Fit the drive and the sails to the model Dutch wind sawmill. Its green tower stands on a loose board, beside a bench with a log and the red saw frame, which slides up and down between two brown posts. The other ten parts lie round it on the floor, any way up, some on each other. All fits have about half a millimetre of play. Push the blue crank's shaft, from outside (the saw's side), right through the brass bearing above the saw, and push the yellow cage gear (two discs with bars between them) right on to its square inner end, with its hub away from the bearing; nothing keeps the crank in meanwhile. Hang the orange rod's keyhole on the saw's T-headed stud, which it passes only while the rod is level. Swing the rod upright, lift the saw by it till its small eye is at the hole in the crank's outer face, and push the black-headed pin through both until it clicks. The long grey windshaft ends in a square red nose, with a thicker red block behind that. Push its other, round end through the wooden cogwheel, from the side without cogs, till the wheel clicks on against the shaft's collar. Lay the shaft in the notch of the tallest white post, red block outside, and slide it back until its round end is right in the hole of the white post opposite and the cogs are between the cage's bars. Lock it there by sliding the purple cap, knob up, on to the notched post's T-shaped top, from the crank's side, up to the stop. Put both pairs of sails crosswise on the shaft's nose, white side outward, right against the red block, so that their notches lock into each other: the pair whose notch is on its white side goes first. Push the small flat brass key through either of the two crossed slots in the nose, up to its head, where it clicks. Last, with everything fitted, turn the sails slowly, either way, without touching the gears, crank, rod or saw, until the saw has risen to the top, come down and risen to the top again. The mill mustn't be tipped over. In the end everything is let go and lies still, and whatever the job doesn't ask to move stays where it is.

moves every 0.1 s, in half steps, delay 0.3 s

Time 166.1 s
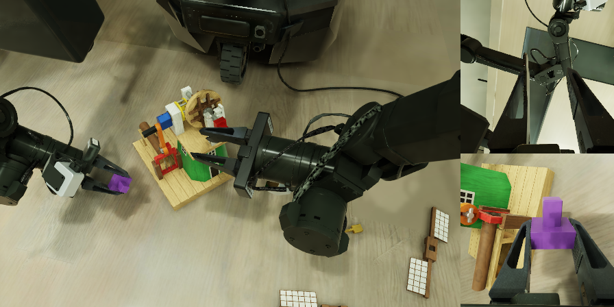C555 R449640329578563496450557435032 L489592319407515534470525408031

R521470486491498488490 L502502493510494506500
R521468484489498488490 L502502493510492506500
R517470485489498490490 L500502494507494504500
R515470486492500492490 L501504498505496505500
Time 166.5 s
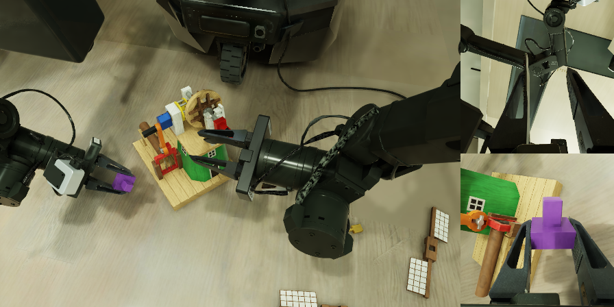C555 R453636328583556495456559432032 L488591317405508530474530408031

R515468486492500492490 L501502498505496505500
R517466485489500490490 L503502497505496503500
R517464485489500490490 L503502497505496503500
R517466487490500492490 L503502497505496505500
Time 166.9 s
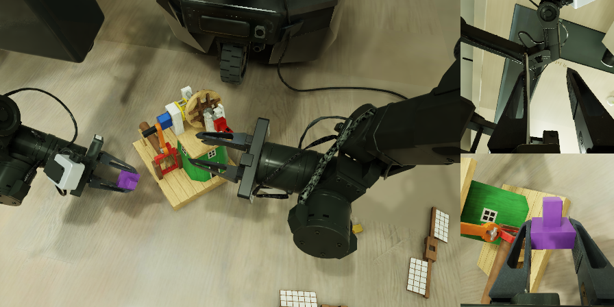C555 R456632327586551493460558429032 L488591316404503527476532409031

R517464487490500492490 L501502498507496504500
R517464487489500490490 L501502498507496502500
R515468488492500492490 L501502498505498503500
R514470488492502494490
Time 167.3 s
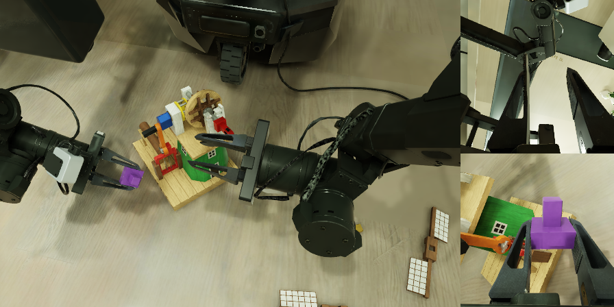C555 R458628326588546491462556426032 L488591315403499524477535409031

R515466486490502492490 L504504499502498501500
R515464488489500490490 L503502497503496503500
R515464488492500492490 L502502500
R515464486492500492490 L502502500504498501500
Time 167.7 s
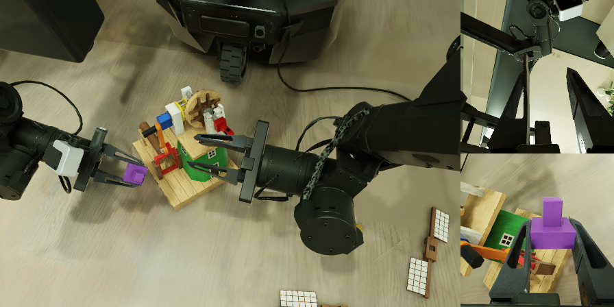C555 R462622324591541488465554424032 L488590314402496522478537410031

R517464485489502490490 L501500496505498503500
R517464485489502490490
R516468490492500492490 L502502500504498501500
R514466488492500492490
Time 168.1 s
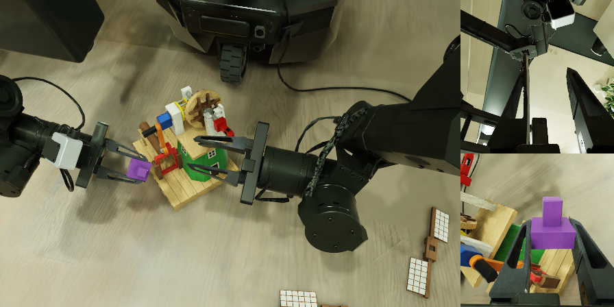C555 R465617323593535486468552421032 L488590314402494520479538410031

R513464486490502492490
R515464488490502492490 L500500500502500501500
R515464488492500492490
R515464488491500490490 L500500498502498501500
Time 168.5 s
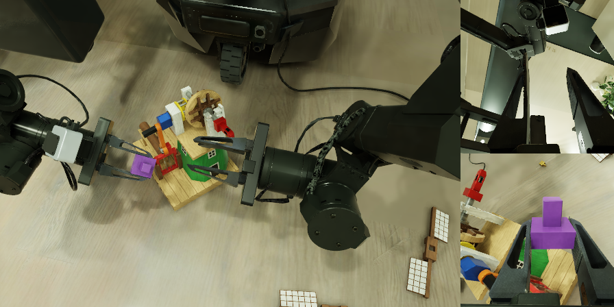C555 R467613322594530485470551419032 L488590314402494520480539410031

R515462486489502490490 L500498498
R515464488490502492490
R514466490492500492490
R512468489492500492490
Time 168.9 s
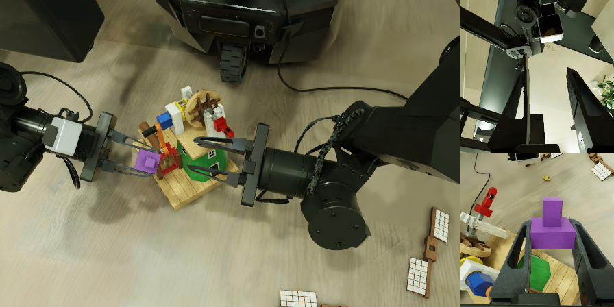C555 R471607320596524483473548416032 L488590314402493519480540411031

R509470487492502494490
R509472487492502494490
R510474489492502494490
R508476492493500496490
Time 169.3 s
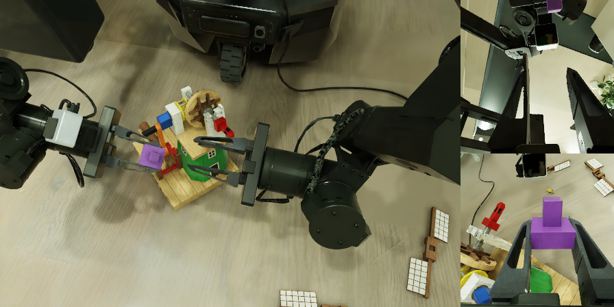C555 R473603320597519482475546415032 L488590314402493519480540411031

R508476492495500495490
R506478490495502495490
R506480490495502495490
R504480493495500495490
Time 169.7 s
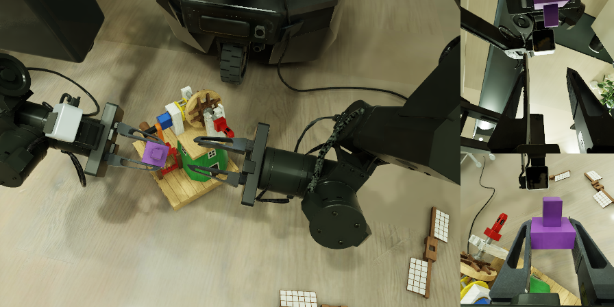C555 R475600319597516482476544413032 L488590314402493519480540411031

R504482493
R504482491
R504482493495502497490
R502482491495502497490
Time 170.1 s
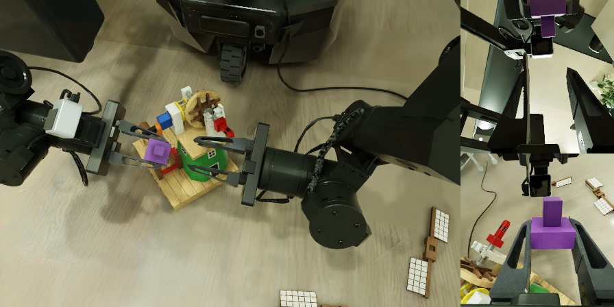C555 R476598319597513482478544413032 L488590314402493519480540411031

R502484491
R502484493497500497490
R502484493495500497490
R502486493495502497490
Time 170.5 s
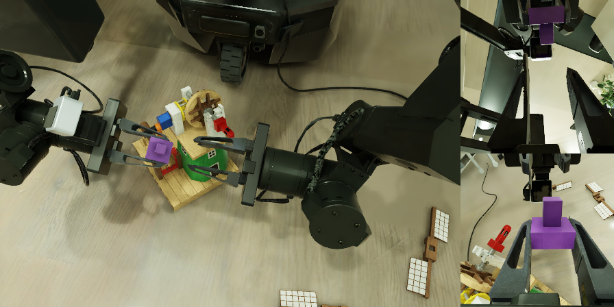C555 R477597318597512481478542412032 L488590314402493519480540411031

R502484493
R502484493497500497490
R503484495497500497490
R502484493
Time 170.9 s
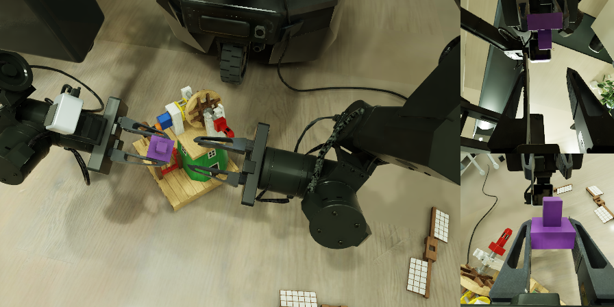C555 R478596318598511481478541412032 L488590314402493519480540411031

R502486491
R500488492
R498490492
R498490492
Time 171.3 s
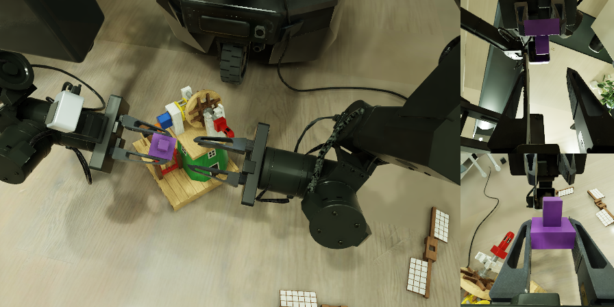C555 R478594318598509481479542412032 L488590314402493519480540411031

R498490492
R498490492
R499492494
R500496498
hold
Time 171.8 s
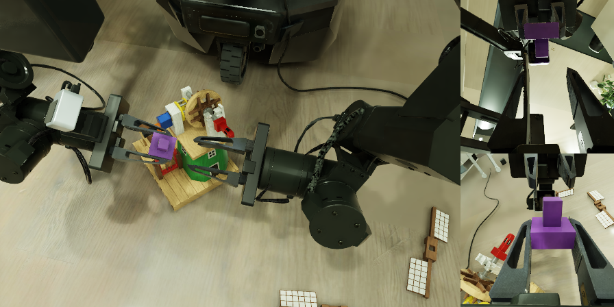C555 R478594317598509481479541411032 L488590314402493519480540411031

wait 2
L498500500500498502500
L494500501
L487500507502498501500
L481496507
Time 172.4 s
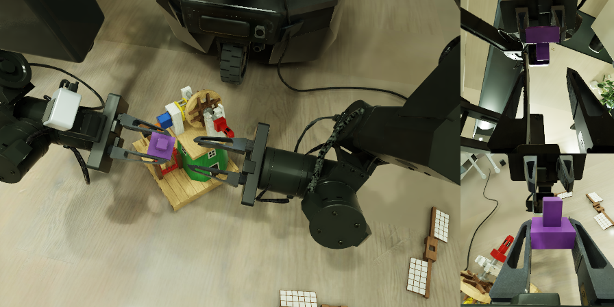C555 R478593317598509481479541411032 L488590313402492518480540411031

L483496506502498501500
L484496504503496503500
L484498504
L483498506
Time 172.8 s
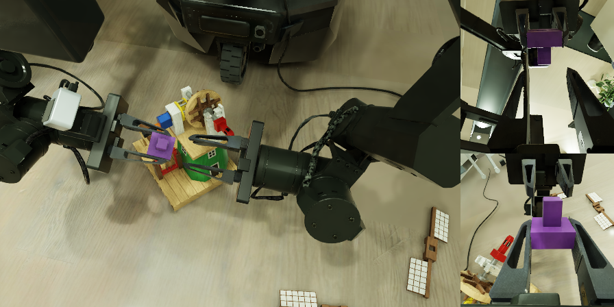C555 R478593317598509481479541411032 L485590315402491517481541411031

L483496504500498502500
L484496502
L486498501
L488498501
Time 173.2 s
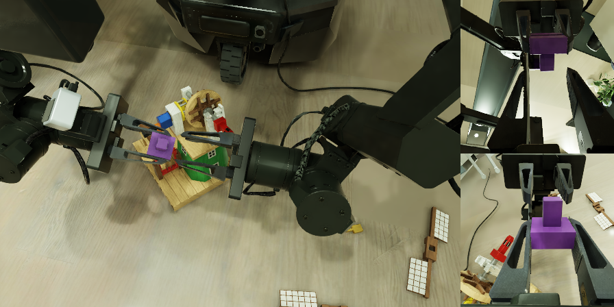C555 R478593317598509481479541411032 L482590316402490516481543412031

L488498501
L488498501500498500500
L489498499
L491496498
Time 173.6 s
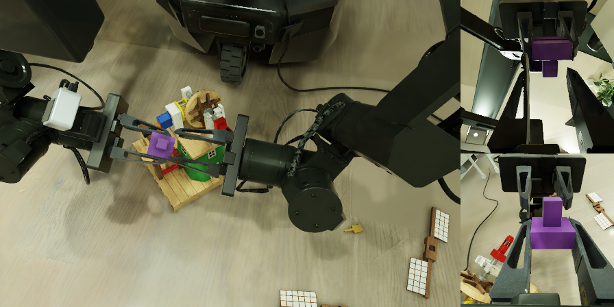C555 R478593317598509481479541411032 L481589317402490516481543412031

L491498498
L489498499
L489498499
L490496501
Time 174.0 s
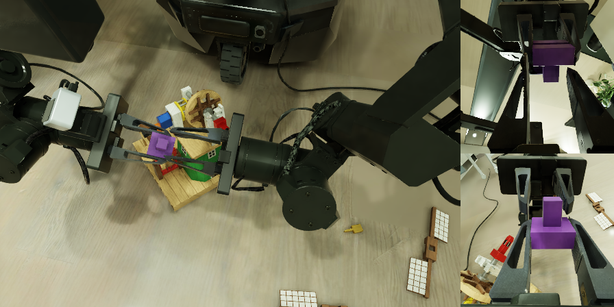C555 R478593317598509481479541411032 L479589317402490515482543412031

L490498501
L490498501
L489498499
L489498499
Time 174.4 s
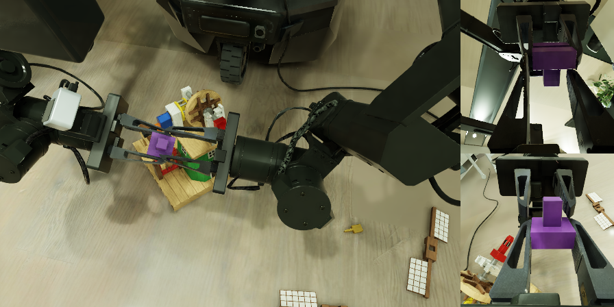C555 R478593317598509481479541411032 L478589317402490515482543412031

L493498498500498500469
L496498499500498500469
L498498499500500502483
L498496499500500502487
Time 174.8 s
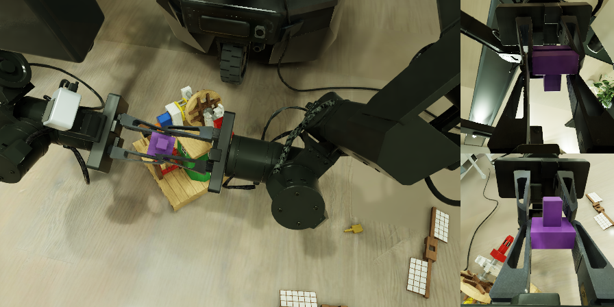C555 R478593317598509481479541411032 L477589317402491515483543412017

L498496500500500502488
L498496500500500502488
hold
hold
hold
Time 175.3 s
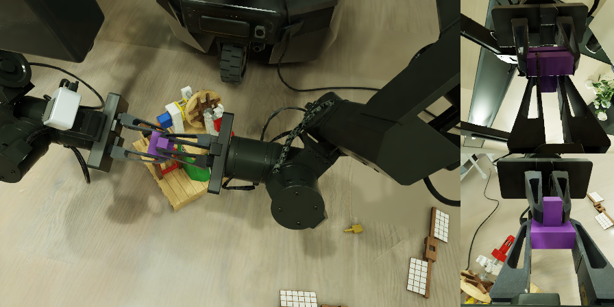C555 R478593317598509481479541411032 L476589317401491514483543411013

hold
R500502500500500498514
R500502500500500498514
R500502498498500500511
L503506497
L503506497
